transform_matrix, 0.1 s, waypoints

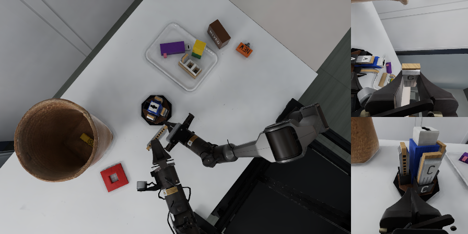R 388 35 47, 88 5 -47, 6 -100 1, 0. L 363 105 258, 86 -48 -16, 9 -17 98, 26. Camera 335 44 938, 5 -6 -100, -77 -64 0
right matrix: 0.472 0.064 0.879 0.388 0.041 -0.998 0.051 0.035 0.881 0.012 -0.473 0.047; gripper: 0.000
left matrix: 0.499 0.086 0.862 0.363 0.860 -0.172 -0.481 0.105 0.107 0.981 -0.160 0.258; gripper: 0.026

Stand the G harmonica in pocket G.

right matrix: 0.480 0.067 0.875 0.393 0.027 -0.998 0.062 0.027 0.877 -0.006 -0.481 0.041
left matrix: 0.498 0.086 0.863 0.363 0.861 -0.168 -0.480 0.105 0.104 0.982 -0.158 0.258; gripper: 0.000
